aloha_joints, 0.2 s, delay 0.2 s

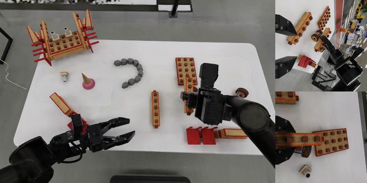R joints -28 -31 37 -107 -102 43 -80, 476 -131 86, 49 -4 -87, -10 -100 0, 31. L joints 152 106 100 -107 64 -24 -27, 325 116 119, 34 -91 -24, -85 -40 34, 51. Camera 213 86 740, 39 1 -92, 2 -100 0
[2.659, 1.847, 1.747, -1.867, 1.110, -0.416, -0.479, 0.50, -0.483, -0.536, 0.654, -1.866, -1.783, 0.752, -1.404, 0.30]

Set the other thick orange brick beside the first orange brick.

[2.659, 1.847, 1.747, -1.867, 1.110, -0.416, -0.479, 0.50, -0.472, -0.495, 0.768, -1.896, -1.717, 0.699, -1.403, 0.00]
